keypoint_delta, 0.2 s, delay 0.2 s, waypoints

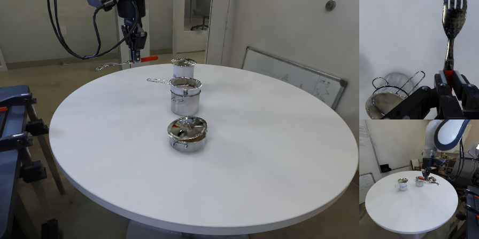R -123 205 695, 2 100 1, -54 0 84, 14. Camera 361, 2 51 86, 100 -3 0

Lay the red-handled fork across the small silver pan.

R559504494486500510501500486
